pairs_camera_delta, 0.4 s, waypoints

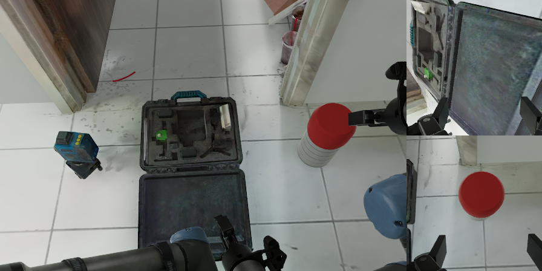R 380 -33 715, 1 4 100, 100 -2 -1, 88. L 49 253 848, -25 -28 93, 24 91 34, 79. Camera 1036, -2 -49 -87

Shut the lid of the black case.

L: position x=+24 y=+83 z=+36 rotation rx=+0.7 ry=-3.3 rz=+10.0 grip=+1
